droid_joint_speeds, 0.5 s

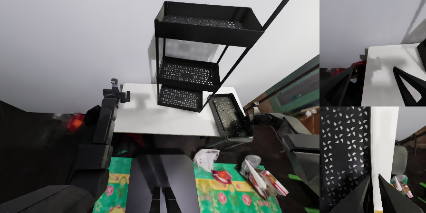R joints -18 40 0 -32 -22 38 35, 486 -565 35, 35 4 -94, 8 -100 -2, 20. L joints 7 -10 -1 86 0 1 -34, 615 278 176, 85 10 -52, 2 -99 -16, 99. Torso joints 21. Base. Camera 218 26 685, 50 0 -87, 0 -100 0

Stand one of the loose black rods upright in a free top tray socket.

[0.00, 0.02, 0.00, 0.01, 0.00, 0.00, 0.00, 0.72, 0.00, 0.00, 0.00, 0.00, 0.00, 0.00, 0.00, 0.01, 0.000, 0.000, 0.000, 0.000]
